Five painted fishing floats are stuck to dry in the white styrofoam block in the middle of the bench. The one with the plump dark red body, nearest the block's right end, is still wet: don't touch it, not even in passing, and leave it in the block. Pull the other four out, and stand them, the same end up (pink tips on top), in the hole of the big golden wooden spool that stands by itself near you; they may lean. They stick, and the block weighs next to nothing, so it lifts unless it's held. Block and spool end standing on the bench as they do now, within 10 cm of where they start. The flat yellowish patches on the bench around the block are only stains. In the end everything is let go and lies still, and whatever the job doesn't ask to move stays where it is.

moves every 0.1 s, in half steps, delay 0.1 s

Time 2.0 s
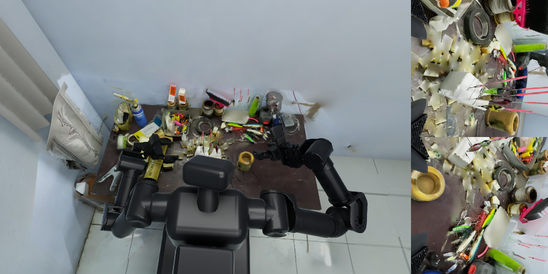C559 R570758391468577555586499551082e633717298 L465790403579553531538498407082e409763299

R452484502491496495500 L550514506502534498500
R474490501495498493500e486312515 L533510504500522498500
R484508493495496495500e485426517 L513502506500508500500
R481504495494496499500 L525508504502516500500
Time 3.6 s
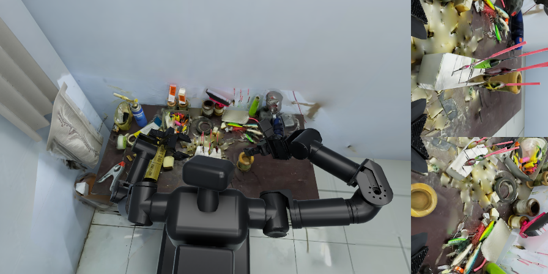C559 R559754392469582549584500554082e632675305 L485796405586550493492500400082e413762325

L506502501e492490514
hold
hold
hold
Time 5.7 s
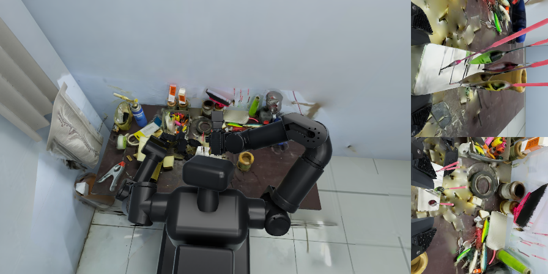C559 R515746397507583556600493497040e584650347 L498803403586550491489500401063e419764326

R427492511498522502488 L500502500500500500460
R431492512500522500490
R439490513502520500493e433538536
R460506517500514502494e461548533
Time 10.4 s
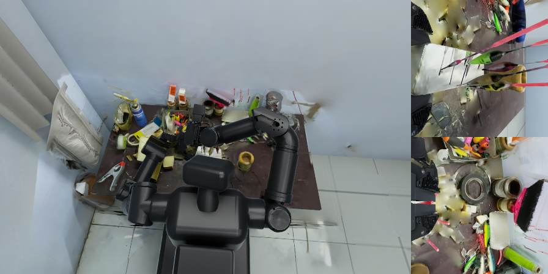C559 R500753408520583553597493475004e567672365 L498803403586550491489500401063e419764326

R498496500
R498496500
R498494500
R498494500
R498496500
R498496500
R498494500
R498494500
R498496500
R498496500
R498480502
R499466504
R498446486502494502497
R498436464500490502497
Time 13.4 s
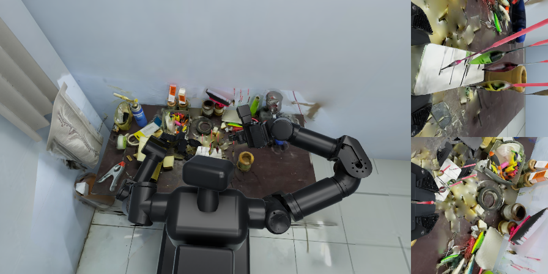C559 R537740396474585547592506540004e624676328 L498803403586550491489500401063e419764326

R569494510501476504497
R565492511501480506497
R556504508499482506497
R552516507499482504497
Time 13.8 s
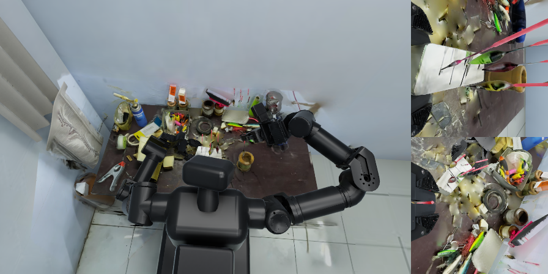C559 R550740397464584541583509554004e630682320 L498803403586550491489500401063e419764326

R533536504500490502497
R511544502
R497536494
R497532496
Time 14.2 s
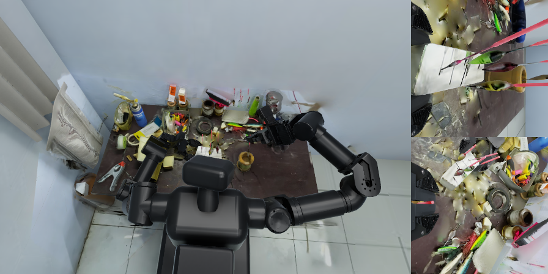C559 R556747398460583539580510559004e632686317 L498803403586550491489500401063e419764326

R498528500
R497528496
R497522496
R498518498
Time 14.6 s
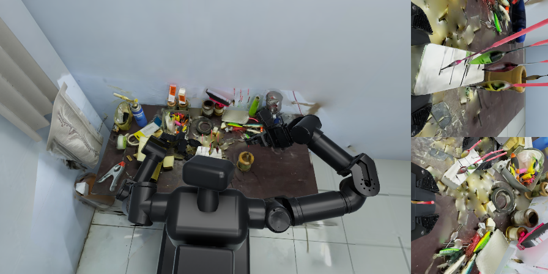C559 R556752398460583539580510559004e632688317 L498803403586550491489500401063e419764326

R498514500
R498512500
R498510498
R498512498
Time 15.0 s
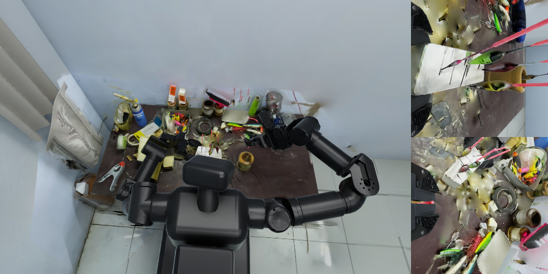C559 R556755398460583539580510559004e632689317 L498803403586550491489500401063e419764326

R498512500
R498508500
R498502498
hold
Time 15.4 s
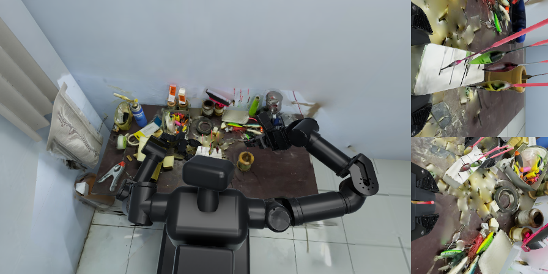C559 R556757398460583539580511559004e632689317 L498803403586550491489500401063e419764326

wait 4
R498498502500500500520
R498498502500500500520
R500498502500498500516
R500498502500500500507
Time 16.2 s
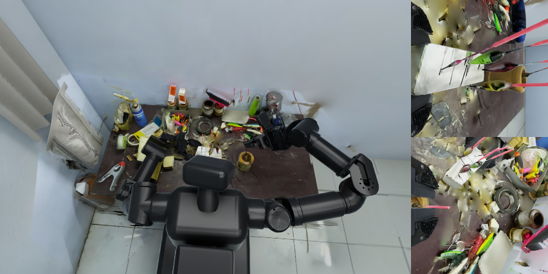C559 R555757397460583538580511560017e632689317 L498803403586550491489500401063e419764326

hold
hold
hold
hold
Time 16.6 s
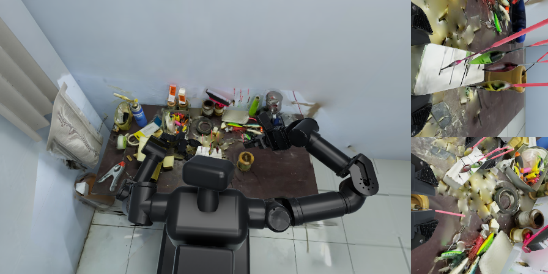C559 R555757397460583538580511559021e632689316 L498803403586550491489500401063e419764326

R495484495
R492470487
R482448477502502500500
R472436468502506498500
R457454473503516495500
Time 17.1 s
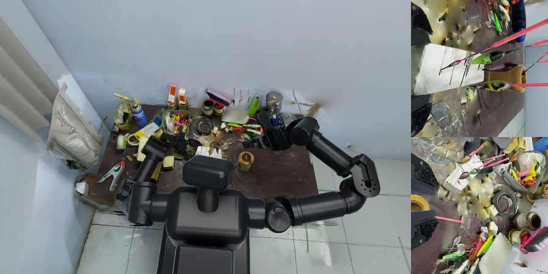C559 R553751394461584538581512557022e632687317 L498803403586550491489500401063e419764326

R444478481505524495500
R433504479503530495500
R432516481501534494500
R429522478499534494500
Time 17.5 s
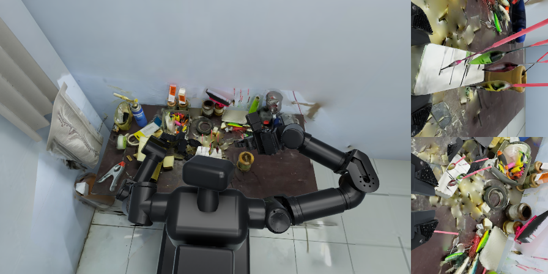C559 R542746391473583549592507539022e629684322 L498803403586550491489500401063e419764326

R427522476501534494500
R427522476501534494500
R426522474499534494500
R429520478499536496500
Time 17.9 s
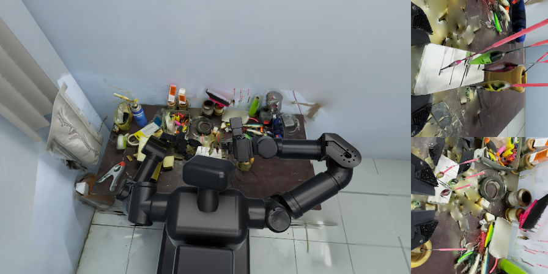C559 R528749389491583555599503513022e616678340 L498803403586550491489500401063e419764326

R428518480501536496500e353456601
R428518480501534496500e332450586
R435512487505536491500
R436514495503536493500
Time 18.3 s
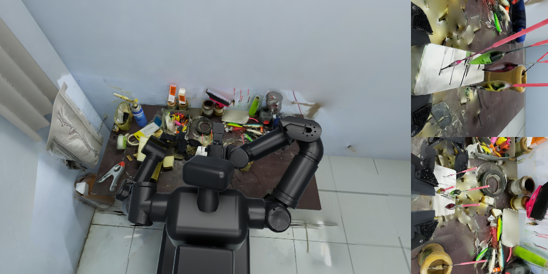C559 R514752385509583556599499486022e588672359 L498803403586550491489500401063e419764326

R435518497501534496500
R463526523504526497500e400490507
R488532549506518497500
R509524537502510498500
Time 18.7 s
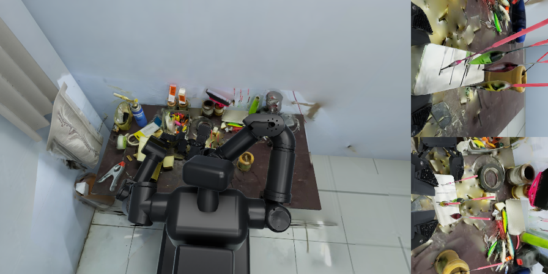C559 R504756387522581554594497466022e563670364 L498803403586550491489500401063e419764326

R511524529
R513526528
R517528529
R514524524
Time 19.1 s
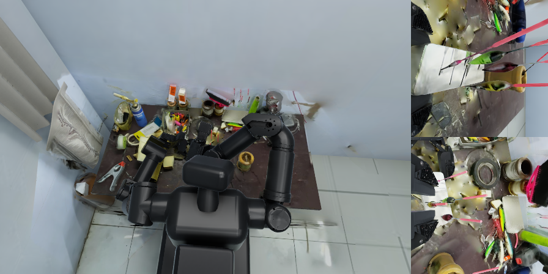C559 R506761393524581553593496464022e563673365 L498803403586550491489500401063e419764326

R512520520
R509516517
R506512513
R506512509
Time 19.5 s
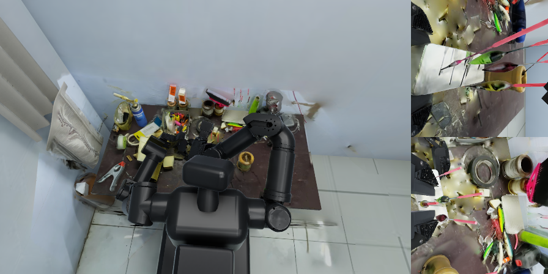C559 R508765396524581553593496464022e564675366 L498803403586550491489500401063e419764326

R505512507
R505512507
R506512509
R505510507
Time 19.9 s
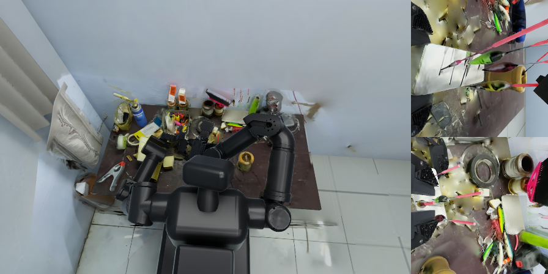C559 R508767398524581553593496464022e565676366 L498803403586550491489500401063e419764326

R505506505
R502502502
hold
hold
R502502502500500500478
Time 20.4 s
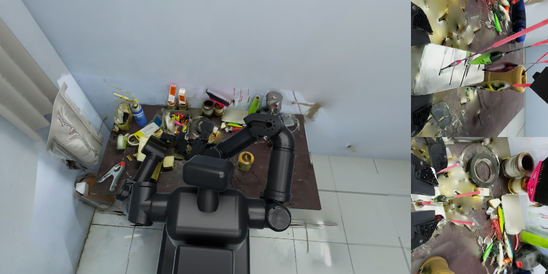C559 R509767398524581553593496464022e565676366 L498803403586550491489500401063e419764326

R502502502500500500478
R502502500500500500485
R500502500500500500495
R500502502500500500495
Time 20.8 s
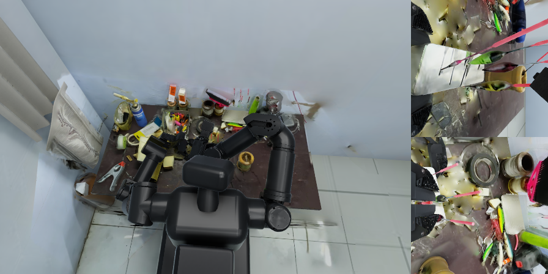C559 R509767399524581553593496464006e565676366 L498803403586550491489500401063e419764326

R500502500500500500495
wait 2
R502498500
R502496500
R500490502
R500484502
R500478500
R500476500
R500486500
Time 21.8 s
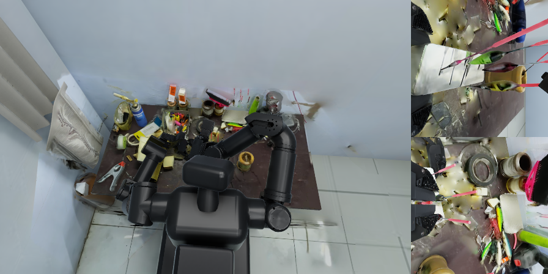C559 R509765399525581553593496463006e566675366 L498803403586550491489500401063e419764326

R500494500
hold
hold
R500482502
R500468502
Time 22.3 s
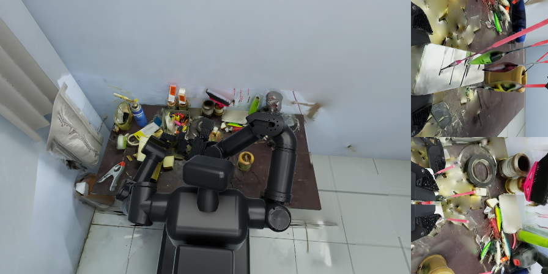C559 R509763399525581553593496463006e567673365 L498803403586550491489500401063e419764326

R497446492500492502495
R494434479498484502495
R502440467499474504495
R514456463497466505495
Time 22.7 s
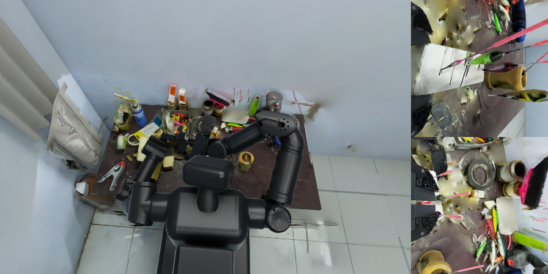C559 R509754396520582554595496470006e574669362 L498803403586550491489500401063e419764326

R540478473495464505495
R555490488497464505495
R569498498497464505495
R573502499494464503495
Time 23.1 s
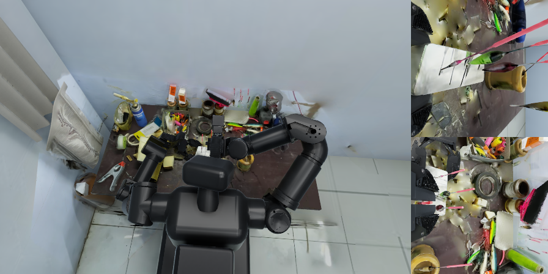C559 R517749392502584555600500496006e596667352 L498803403586550491489500401063e419764326

R578502503494466503495
R576502503496466503495
R576500505497466505495
R576500505495466505495
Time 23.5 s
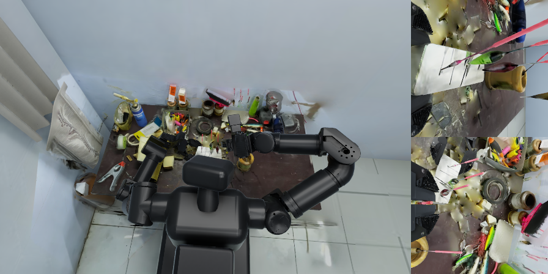C559 R531750392485585550597503524006e617671336 L498803403586550491489500401063e419764326

R574498507494470503495
R566498509496474503495
R548498508498480502495
R539498505498484502495
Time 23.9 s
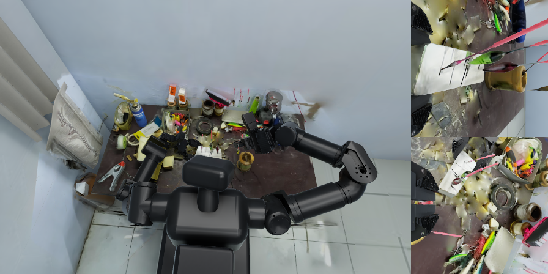C559 R544750392473586543589506544006e627677323 L498803403586550491489500401063e419764326

R531498505498486502495
R530496507498488502495
R523496504498490502495
R519494505500492502495
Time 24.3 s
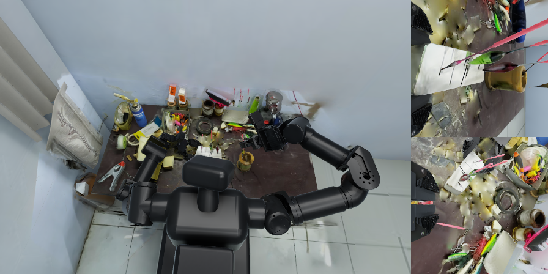C559 R550751393467587538584508554006e629680319 L498803403586550491489500401063e419764326

R515496504
R513496502500496500495
R513496502500494500495
R513496504500494502495
